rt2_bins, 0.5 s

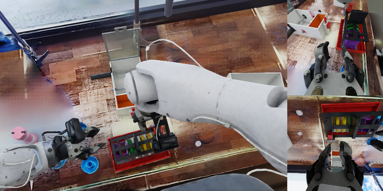R 401 -26 140, -9 -1 -100, -6 100 0, 27. L 399 141 81, 21 -90 -38, -97 -22 0, 37. Camera 188 38 898, 37 -8 -92, -21 -98 0

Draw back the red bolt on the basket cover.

0 125 129 117 128 128 128 196 128 128 128 128 128 128 175
